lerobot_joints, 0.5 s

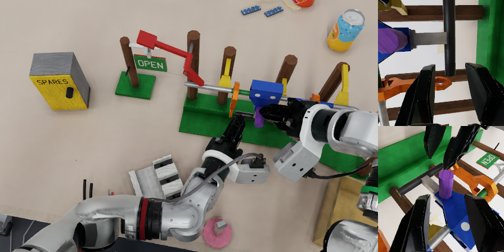R joints -80 -53 27 55 -65 -86 20, 378 -136 161, 39 63 -67, -4 74 67, 34. L joints -59 0 -71 16 37 64 0, 387 -89 96, 95 -27 -13, -13 0 -99, 30. Camera 75 -59 662, 45 10 -89, 22 -97 0
{"right_j1.pos": -80.5, "right_j2.pos": -53.1, "right_j3.pos": 27.0, "right_j4.pos": 55.4, "right_j5.pos": -64.8, "right_j6.pos": -86.4, "right_j7.pos": 19.9, "right_grip.pos": 41, "left_j1.pos": -58.9, "left_j2.pos": -0.4, "left_j3.pos": -71.0, "left_j4.pos": 16.0, "left_j5.pos": 37.2, "left_j6.pos": 64.0, "left_j7.pos": -0.1, "left_grip.pos": 36}

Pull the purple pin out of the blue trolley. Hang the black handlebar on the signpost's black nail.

{"right_j1.pos": -79.8, "right_j2.pos": -50.7, "right_j3.pos": 29.9, "right_j4.pos": 54.8, "right_j5.pos": -67.0, "right_j6.pos": -82.2, "right_j7.pos": 16.3, "right_grip.pos": 41, "left_j1.pos": -61.0, "left_j2.pos": -3.5, "left_j3.pos": -67.4, "left_j4.pos": 26.7, "left_j5.pos": 34.6, "left_j6.pos": 56.4, "left_j7.pos": 3.3, "left_grip.pos": 36}
